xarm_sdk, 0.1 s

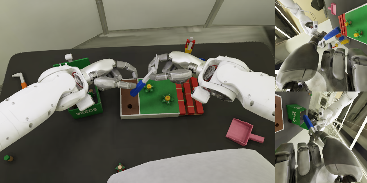R 502 18 227, -21 92 -33, -91 -5 41, 9, tips -45 -82 193, -42 -96 192, -28 -73 100, -8 -77 94, 10 -85 84. L 490 71 208, -27 -89 -36, 92 -12 -38, 32, tips -51 72 195, -49 113 193, -28 77 99, -7 79 94, 11 86 83. Camera 174 71 766, 45 -2 -89, -4 -100 0
right.set_servo_cartesian([502.3, 18.0, 226.7, 129.1, 58.1, -132.9])
right.set_gripper_position(79)
right.move_thumb(-44.5, -82.2, 192.5)
right.move_index(-42.0, -96.3, 192.2)
right.move_middle(-28.3, -73.3, 99.7)
right.move_ring(-8.3, -77.2, 94.0)
right.move_little(10.2, -84.5, 83.9)
left.set_servo_cartesian([490.5, 71.3, 207.7, -133.2, 58.1, 124.6])
left.set_gripper_position(287)
left.move_thumb(-50.6, 72.0, 194.9)
left.move_index(-48.6, 112.5, 192.9)
left.move_middle(-28.2, 76.7, 99.2)
left.move_ring(-7.5, 79.2, 93.9)
left.move_little(11.1, 85.5, 83.4)

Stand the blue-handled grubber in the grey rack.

right.set_servo_cartesian([502.3, 18.0, 226.8, 129.0, 58.1, -132.9])
right.set_gripper_position(0)
right.move_little(10.2, -84.6, 83.9)
left.set_servo_cartesian([491.8, 76.4, 222.6, -133.4, 58.2, 124.5])
left.set_gripper_position(319)
left.move_index(-48.4, 111.9, 192.7)
